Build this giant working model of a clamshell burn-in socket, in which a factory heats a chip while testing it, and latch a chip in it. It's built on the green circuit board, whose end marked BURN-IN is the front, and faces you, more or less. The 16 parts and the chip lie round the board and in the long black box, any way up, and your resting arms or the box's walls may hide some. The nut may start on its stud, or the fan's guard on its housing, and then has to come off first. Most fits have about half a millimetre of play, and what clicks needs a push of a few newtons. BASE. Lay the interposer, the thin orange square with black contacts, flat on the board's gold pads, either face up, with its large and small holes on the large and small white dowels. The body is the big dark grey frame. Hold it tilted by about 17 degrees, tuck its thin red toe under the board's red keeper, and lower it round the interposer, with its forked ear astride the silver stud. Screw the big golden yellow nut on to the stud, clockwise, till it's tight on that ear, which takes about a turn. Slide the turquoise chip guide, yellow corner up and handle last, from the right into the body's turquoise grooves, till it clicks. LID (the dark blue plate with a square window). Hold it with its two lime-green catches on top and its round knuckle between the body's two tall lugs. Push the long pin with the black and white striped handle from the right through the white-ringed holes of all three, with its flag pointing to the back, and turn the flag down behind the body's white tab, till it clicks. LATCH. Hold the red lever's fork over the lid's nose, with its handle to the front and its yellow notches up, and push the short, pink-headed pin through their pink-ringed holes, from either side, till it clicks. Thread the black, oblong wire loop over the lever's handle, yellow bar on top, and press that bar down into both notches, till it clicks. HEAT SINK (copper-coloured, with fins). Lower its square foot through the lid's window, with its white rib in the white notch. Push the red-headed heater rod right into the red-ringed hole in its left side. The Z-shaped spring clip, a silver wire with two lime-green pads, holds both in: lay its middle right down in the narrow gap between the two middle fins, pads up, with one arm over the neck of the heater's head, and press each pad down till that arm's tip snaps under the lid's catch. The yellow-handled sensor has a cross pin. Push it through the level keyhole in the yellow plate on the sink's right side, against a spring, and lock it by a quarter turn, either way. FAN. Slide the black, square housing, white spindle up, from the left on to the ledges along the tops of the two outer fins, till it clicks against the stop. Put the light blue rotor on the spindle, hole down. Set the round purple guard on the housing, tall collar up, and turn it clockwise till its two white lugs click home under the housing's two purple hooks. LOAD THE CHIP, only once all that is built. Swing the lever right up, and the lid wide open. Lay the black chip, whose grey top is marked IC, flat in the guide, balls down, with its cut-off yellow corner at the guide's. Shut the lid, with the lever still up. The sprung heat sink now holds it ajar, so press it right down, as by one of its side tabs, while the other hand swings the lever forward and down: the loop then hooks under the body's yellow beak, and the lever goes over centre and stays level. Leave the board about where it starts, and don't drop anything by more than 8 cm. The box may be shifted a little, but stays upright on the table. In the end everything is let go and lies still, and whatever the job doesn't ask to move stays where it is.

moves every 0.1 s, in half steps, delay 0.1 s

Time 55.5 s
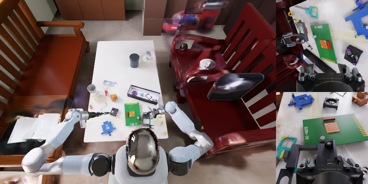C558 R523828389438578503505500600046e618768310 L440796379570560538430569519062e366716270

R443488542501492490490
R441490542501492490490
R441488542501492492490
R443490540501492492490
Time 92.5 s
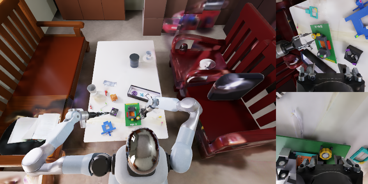C558 R505836385451586486530502405044e594711353 L440796379570560538430569519062e366716270

R505504508500482500500
R505506508
R506506500
R504506498
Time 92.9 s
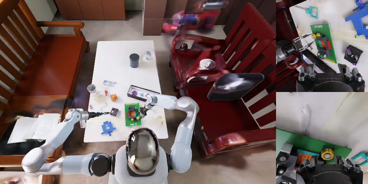C558 R505836386453586480541502409044e589712355 L440796379570560538430569519062e366716270

R504506498
R504506498
R504504498
hold
hold
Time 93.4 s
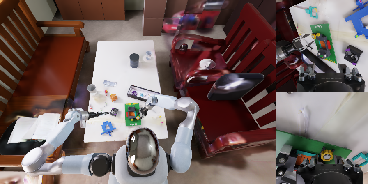C558 R506837386453586481541502409044e590712355 L440796379570560538430569519062e366716270

hold
hold
R500500500500498500460
R500500500500498500460
R498500506502502500467
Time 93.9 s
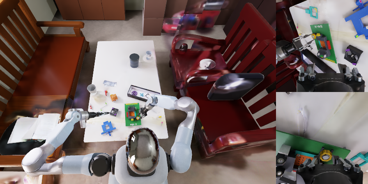C558 R506837386453586480541501409033e590712355 L440796379570560538430569519062e366716270

R498500504502502500467
R498500504500500500467
R498500504
R498500504
